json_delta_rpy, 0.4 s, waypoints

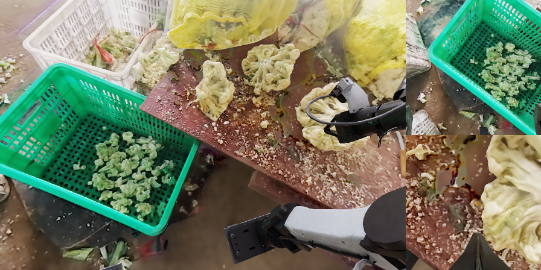R 195 -439 132, 29 1 -96, 5 -100 1, 0. L 278 283 309, 48 2 -88, 3 -100 -1, 98. Camera 80 11 566, 35 -25 -90, -28 -95 15

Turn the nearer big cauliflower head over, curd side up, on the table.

{"right": {"position": {"x": -2.6, "y": -3.1, "z": -11.2}, "rotation": {"roll": 1.2, "pitch": -0.9, "yaw": 1.6}}}
